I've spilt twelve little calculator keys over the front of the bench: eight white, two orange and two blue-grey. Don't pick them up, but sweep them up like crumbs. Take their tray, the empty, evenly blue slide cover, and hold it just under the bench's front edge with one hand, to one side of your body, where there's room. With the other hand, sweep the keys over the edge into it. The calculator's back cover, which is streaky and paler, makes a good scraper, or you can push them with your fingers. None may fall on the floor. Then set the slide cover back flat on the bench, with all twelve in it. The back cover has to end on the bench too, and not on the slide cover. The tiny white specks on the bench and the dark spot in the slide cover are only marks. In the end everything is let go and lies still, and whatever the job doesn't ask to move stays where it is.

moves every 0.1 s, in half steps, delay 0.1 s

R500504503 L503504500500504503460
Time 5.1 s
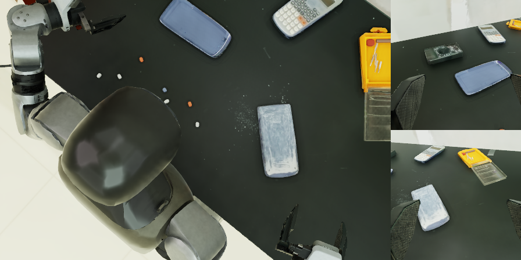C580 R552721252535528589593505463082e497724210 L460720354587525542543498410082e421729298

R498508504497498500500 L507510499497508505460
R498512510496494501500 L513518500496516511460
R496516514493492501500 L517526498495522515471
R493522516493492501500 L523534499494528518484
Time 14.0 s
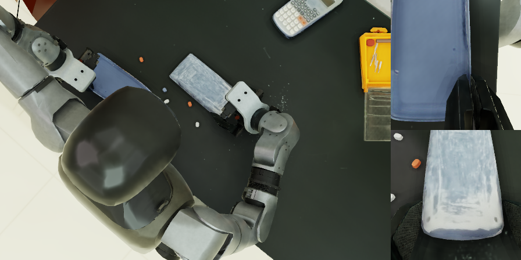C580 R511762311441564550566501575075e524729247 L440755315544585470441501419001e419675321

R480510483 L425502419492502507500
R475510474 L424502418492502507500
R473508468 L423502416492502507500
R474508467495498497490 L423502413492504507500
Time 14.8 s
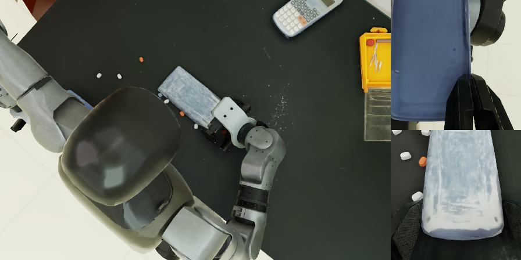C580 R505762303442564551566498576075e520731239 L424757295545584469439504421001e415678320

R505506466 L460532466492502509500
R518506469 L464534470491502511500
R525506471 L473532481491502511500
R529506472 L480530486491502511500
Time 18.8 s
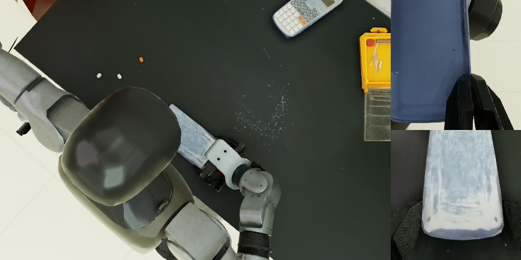C580 R501762283442565550565499576074e521723219 L424767294538585463436495423001e411685318

R469508522 L504500505503494497500
R469508522 L504500505503494497500
R472508519 L504500505503494497500
R476508515 L504500505503494497500
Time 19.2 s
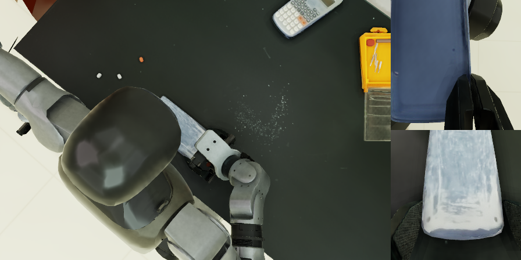C580 R497762287442565550565499576074e520726222 L424767294538585463436495423001e411685318

R478508511 L504500505503494497500
R484506506 L504500505503494497500
R485506505 L504500505503494497500
R488506505 L504500505503494497500
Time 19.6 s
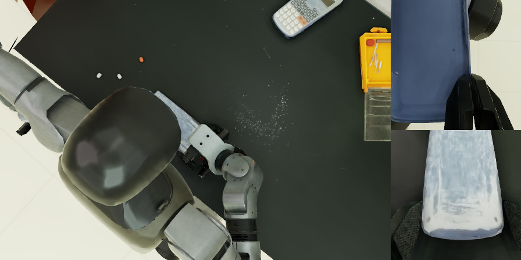C580 R494762290443565550565499576074e519728224 L424767294538585463436495423001e411685318

R487508506 L504500505503494497500
R487508506 L504500505503494497500
R485506507 L504500505503494497500
R488506505 L504500505503494497500
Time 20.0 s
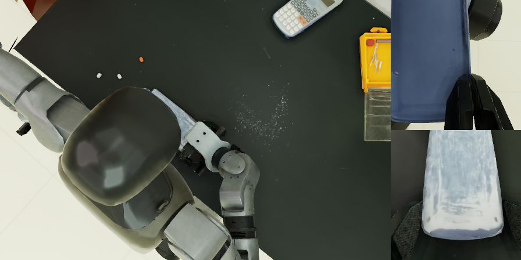C580 R492762291443565550565499576074e519729226 L424767294538585463436495423001e411685318

R491506502 L504500505503494497500
R494506500 L504500505503494497500
R494506500 L504500505503494497500
R496506498 L504500505503494497500
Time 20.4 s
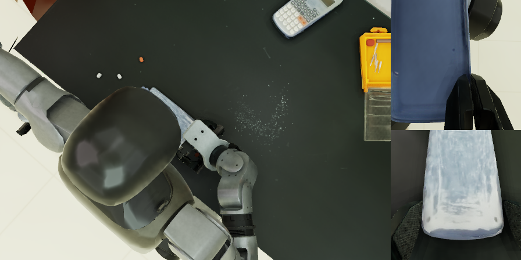C580 R491762292443565550565499576074e518729227 L424767294538585463436495423001e411685318

R496506498 L504500505503494497500
R497506497 L504500505503494497500
R499506498 L504500505503494497500
R499506498 L504500505503494497500
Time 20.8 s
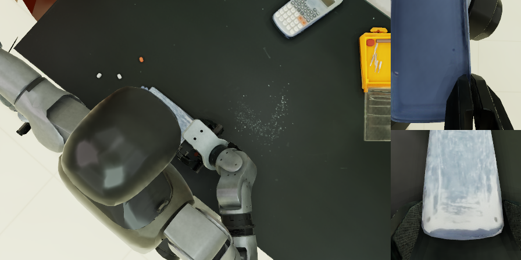C580 R491763292443565550565499576074e518729227 L424767294538585463436495423001e411685318

R500504497 L504500505503494497500
R500504497 L504500505503494497500
R500504497 L504500505503494497500
R500504497 L504500505503494497500
R500504497 L504500505503494497500
R500504497 L504500505503494497500
R500504497 L504500505503494497500
R500504497 L504500505503494497500
R500504497 L504500505503494497500
R491504505 L504500505503494497500
R480504514 L504500505503494497500
R473504521 L504500505503494497500
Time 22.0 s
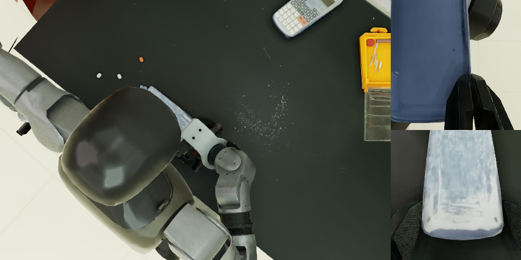C580 R490763293443565550565498576074e518730228 L424767294538585463436495423001e411685318

R473504521 L504500505503494497500
R473504521 L504500505503494497500
R473504521496502498490 L504500505503494497500
R473504521 L504500505503494497500
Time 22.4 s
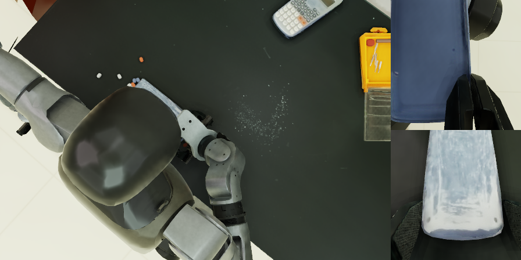C580 R485762297443565550565499576074e516732233 L424767294538585463436495423001e411685318

R474504519 L504500505503494497500
R486490512 L504500505503494497500
R498478504 L504500505503494497500
R504476523500496500490 L504500505503494497500
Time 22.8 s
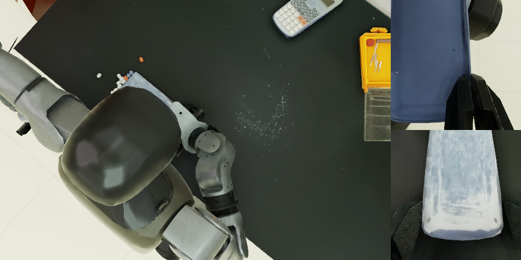C580 R481762300444567548565500576075e514733238 L424767294538585463436495423001e411685318

R506478553504494499490 L504500505503494497500
R507482576506494500490 L504500505503494497500
R508488580503494503490 L504500505503494497500
R507490576503494503490 L504500505503494497500
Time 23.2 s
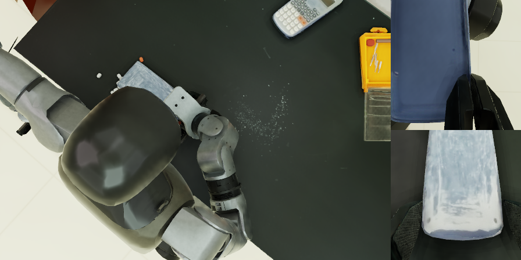C580 R483760309444569546564500577075e516733247 L424767294538585463436495423001e411685318

R507490579504494505490 L504500505503494497500
R507490581504494505490 L504500505503494497500
R508488580505496503490 L504500505503494497500
R506488556505496503490 L504500505503494497500
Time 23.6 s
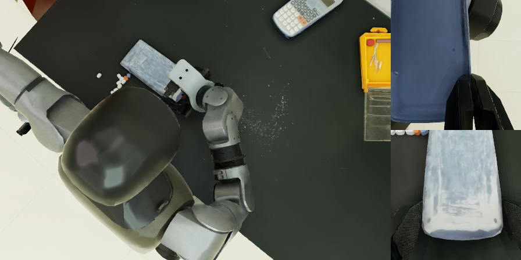C580 R485761322443569544561501579075e517729260 L424767294538585463436495423001e411685318

R504486547505496503490 L504500505503494497500
R502484546505496503490 L504500505503494497500
R501482547505498503490 L504500505503494497500
R500482543507498505490 L504500505503494497500
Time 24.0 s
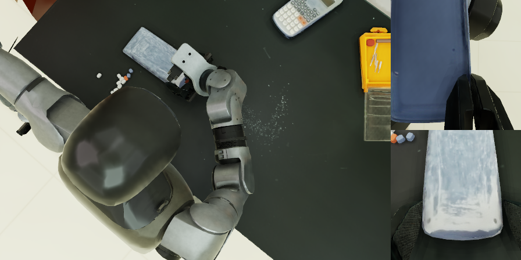C580 R486761329442570542560501580074e517726267 L424767294538585463436495423001e411685318

R500482537508498503490 L504500505503494497500
R499482533508496503490 L504500505503494497500
R496480530508496503490 L504500505503494497500
R497480527508498503490 L504500505503494497500
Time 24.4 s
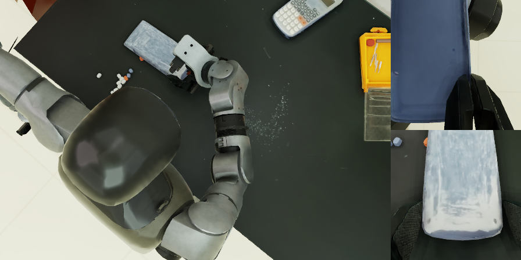C580 R487762333441570541559502581074e516723272 L424767294538585463436495423001e411685318

R497478527508498503490 L504500505503494497500
R497478527508498503490 L504500505503494497500
R497478527508498503490 L504500505503494497500
R494478521508498503490 L504500505503494497500
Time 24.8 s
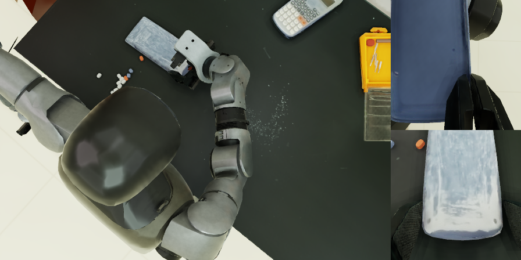C580 R488762335441570541559503581074e515721274 L424767294538585463436495423001e411685318

R493478516508498503490 L504500505503494497500
R492478515510498502490 L504500505503494497500
R492478515510498502490 L504500505503494497500
R492478515508498503490 L504500505503494497500
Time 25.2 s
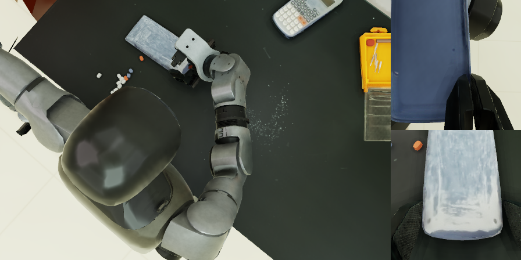C580 R488762336441570541559502581074e515720275 L424767294538585463436495423001e411685318

R492478515508498503490 L504500505503494497500
R495480512507498502490 L504500505503494497500
R497488508 L504500505503494497500
R498492504 L504500505503494497500
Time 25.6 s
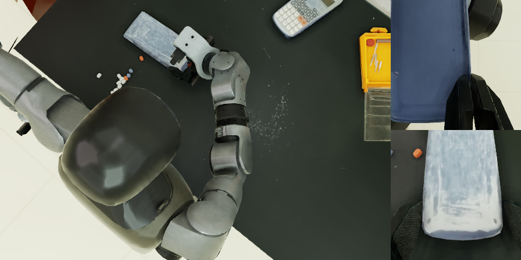C580 R487760337440568542558501581074e515720276 L424767294538585463436495423001e411685318

R500494503 L504500505503494497500
R498496501 L504500505503494497500
L504500505503494497500
L504500505503494497500
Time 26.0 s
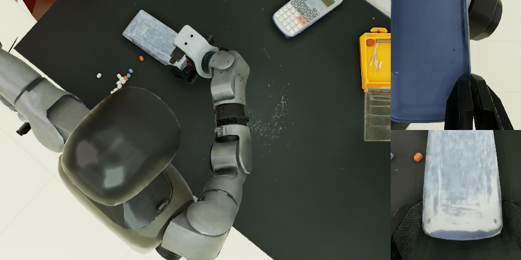C580 R487759338440568543558500582074e515720276 L424767294538585463436495423001e411685318

L504500505503494497500
L504500505503494497500
R500502503497500497490 L504500505503494497500
R497504505493500492490 L504500505503494497500
R496516501493500492490 L504500505503494497500
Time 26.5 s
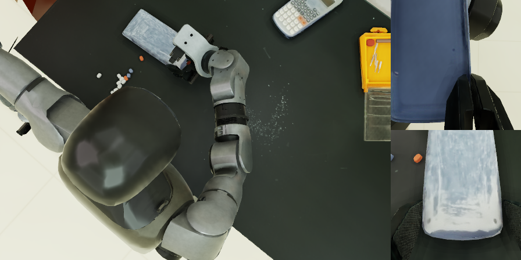C580 R487758338440568542558500582074e515719276 L424767294538585463436495423001e411685318

R496530495493500492490 L504500505503494497500
R493530485498498494490 L504500505503494497500
R486524478498498494490 L504500505503494497500
R481512474499496496490 L504500505503494497500
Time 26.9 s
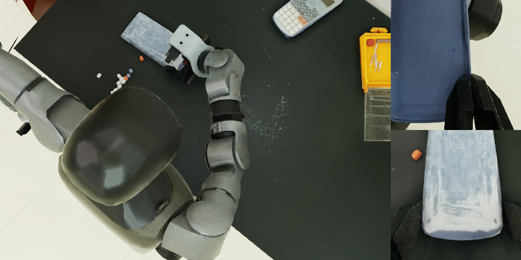C580 R485762337442571541558501581074e513719277 L424767294538585463436495423001e411685318

R478506471497496497490 L504500505503494497500
R478506469497494497490 L504500505503494497500
R477506467497494497490 L504500505503494497500
R477506467497494497490 L504500505503494497500
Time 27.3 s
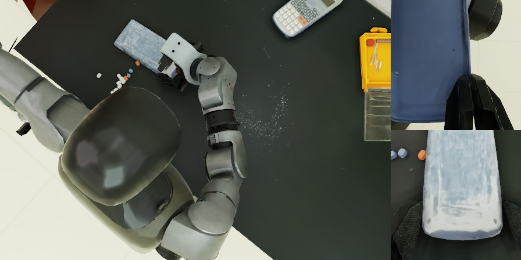C580 R481762333442571540556500583074e513723273 L424767294538585463436495423001e411685318

R476506466 L504500505503494497500
R476506466499496498490 L504500505503494497500
R476506466500494497490 L504500505503494497500
R477506467499494496490 L504500505503494497500
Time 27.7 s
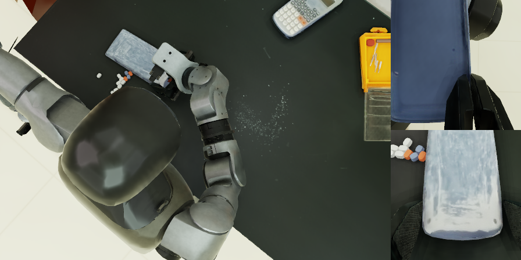C580 R477762328441571538554500584074e512726269 L424767294538585463436495423001e411685318

R476506466497494497490 L504500505503494497500
R476506466499494498490 L504500505503494497500
R477506464499494498490 L504500505503494497500
R477506464499492498490 L504500505503494497500
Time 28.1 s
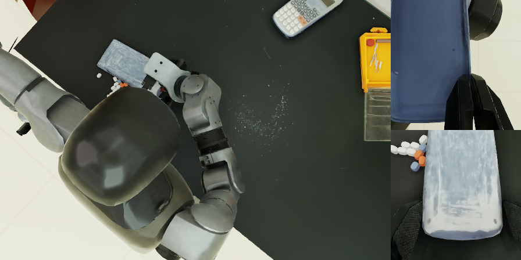C580 R473762322440571536551500586074e512728266 L424767294538585463436495423001e411685318

R479506463499492498490 L504500505503494497500
R479506463499490498490 L504500505503494497500
R479504460499490498490 L504500505503494497500
R479504460499490498490 L504500505503494497500
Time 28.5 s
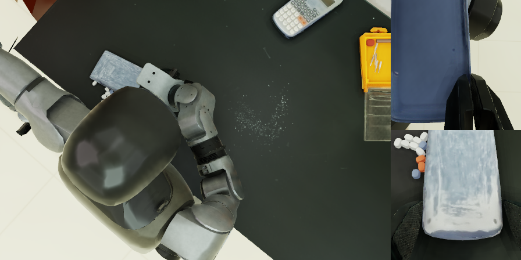C580 R469762317438571533547499588074e512730262 L424767294538585463436495423001e411685318

R479504460499490498490 L504500505503494497500
R479506463499490498490 L504500505503494497500
R479504463499490498490 L504500505503494497500
R477504461499490498490 L504500505503494497500
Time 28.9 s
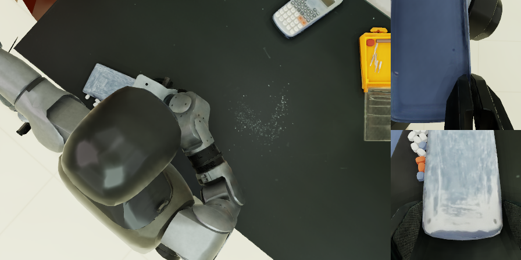C580 R466762311437572529541499591075e512731259 L424767294538585463436495423001e411685318

R479504460499490498490 L504500505503494497500
R479504460499490498490 L504500505503494497500
R479504460497490500490 L504500505503494497500
R479504463498492501490 L504500505503494497500
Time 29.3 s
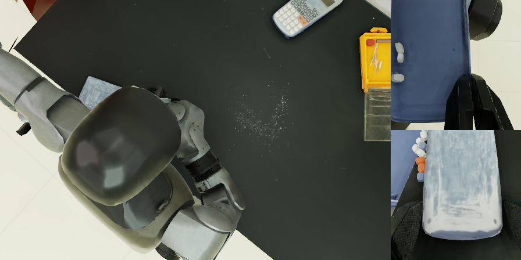C580 R463762304436572525536499593075e512732256 L424767294538585463436495423001e411685318

R480504464500492500490 L504500505503494497500
R486504475 L504500505503494497500
R491504487 L504500505503494497500
R496494495 L504500505503494497500
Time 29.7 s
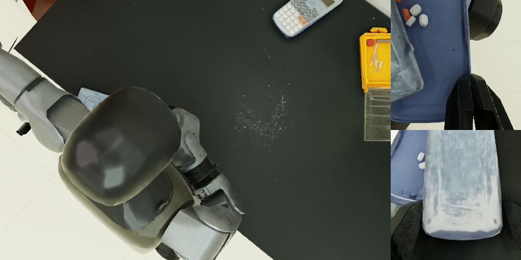C580 R461762300435572523532499595075e512733254 L424767294538585463436495423001e411685318

R502484499 L504500505503494497500
R511478498498502501490 L504500505503494497500
R524478498498506501490 L504500505503494497500
R549488490498512501490 L504500505503494497500
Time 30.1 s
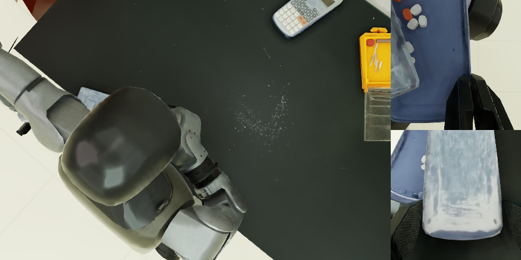C580 R462760300435572522532499595075e513732254 L424767294538585463436495423001e411685318

R568494484500516500490 L504500505503494497500
R546496486500512503490 L504500505503494497500
R545494488501512504490 L504500505503494497500
R555496484500514503490 L504500505503494497500
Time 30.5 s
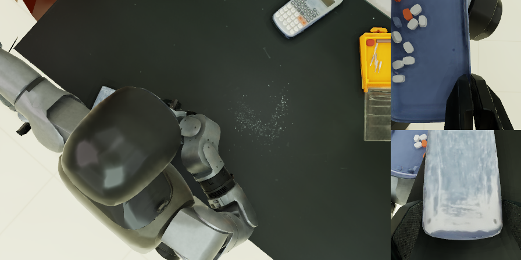C580 R472759298437573528539499592075e518732248 L424767294538585463436495423001e411685318

R564498479498516501490 L504500505503494497500
R564494482501516502490 L504500505503494497500
R568496481501516504490 L504500505503494497500
R567496482500516503490 L504500505503494497500
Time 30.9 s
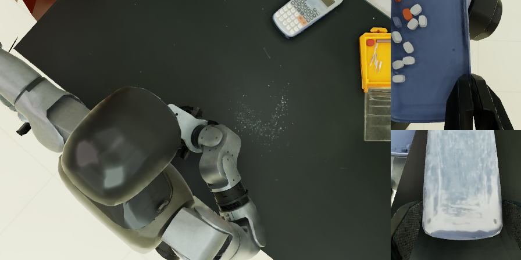C580 R484759295440573533548499588075e522730241 L424767294538585463436495423001e411685318

R568496484500516503490 L504500505503494497500
R574496481501516502490 L504500505503494497500
R570500480500516503490 L504500505503494497500
R571500481500518503490 L504500505503494497500
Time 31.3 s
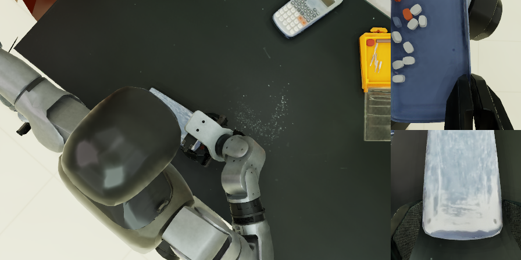C580 R496758292443572539556499583075e525728233 L424767294538585463436495423001e411685318

R568500481498516501490 L504500505503494497500
R565502481498516501490 L504500505503494497500
R544504486498510501490 L504500505503494497500
R536506487498510501490 L504500505503494497500
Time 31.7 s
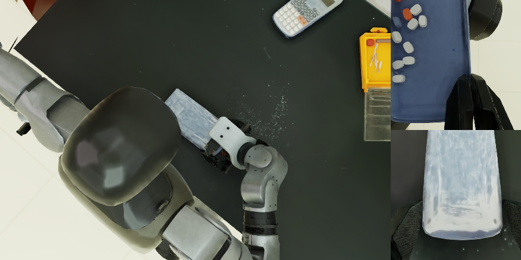C580 R507757290446572544563499578075e526725228 L424767294538585463436495423001e411685318

R532508485497508500490 L504500505503494497500
R534510484496510501490 L504500505503494497500
R529510485496508501490 L504500505503494497500
R521508487496506501490 L504500505503494497500
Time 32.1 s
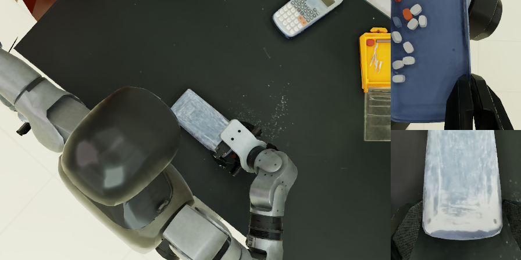C580 R511757289448572547566499575075e527724226 L424767294538585463436495423001e411685318

R512512490 L504500505503494497500
R506518489 L504500505503494497500
R506522489 L504500505503494497500
R505522490 L504500505503494497500
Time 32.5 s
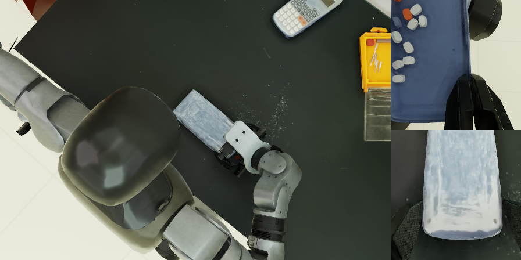C580 R513758289448572547566499575074e527724226 L424767294538585463436495423001e411685318

R505522490 L504500505503494497500
R505522490 L504500505503494497500
R505518490 L504500505503494497500
R504514489 L504500505503494497500
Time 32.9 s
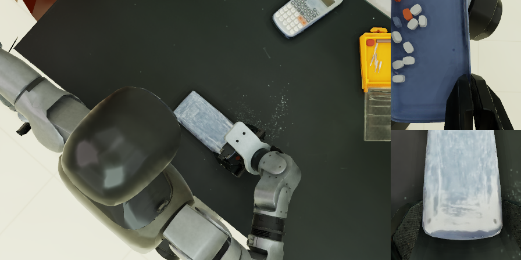C580 R513760289447571547566500575074e526724226 L424767294538585463436495423001e411685318

R502512490 L504500505503494497500
R502510490 L504500505503494497500
R502510490 L504500505503494497500
R505510490 L504500505503494497500
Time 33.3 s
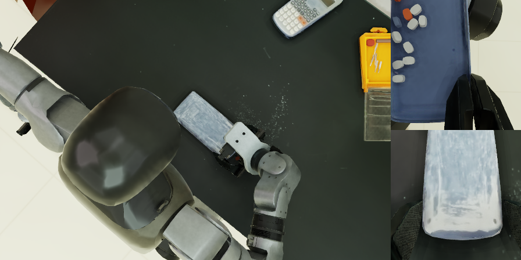C580 R513761289447571547566500575074e526724226 L424767294538585463436495423001e411685318

R505506493 L504500505503494497500
R505504496 L504500505503494497500
R502502496 L504500505503494497500
L504500505503494497500
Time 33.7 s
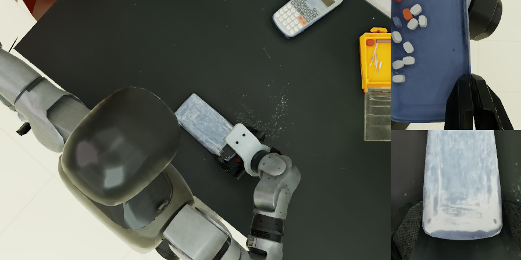C580 R513762288448572546567501574074e526724226 L424767294538585463436495423001e411685318

L504500505503494497500
L504500505503494497500
L504500505503494497500
R500498500500500500514 L496498498503494497500
